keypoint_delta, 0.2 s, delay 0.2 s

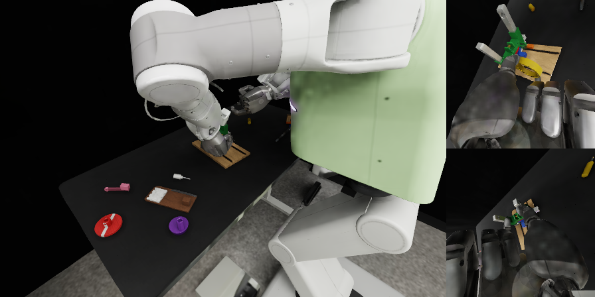R 54 352 820, -70 32 64, 65 -8 75, 28, tips -46 -78 197, -43 -113 197, -24 -79 96, -4 -83 91, 16 -88 80. L -7 448 693, 37 38 84, 25 84 -49, 61, tips -51 61 200, -51 135 200, -25 76 99, -5 79 94, 14 82 85. Camera 564, 0 57 82, 100 0 0

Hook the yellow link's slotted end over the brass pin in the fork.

R500500500497500496503500503t500500500i500501500 L528503546493442531505517484t500500500r500500500
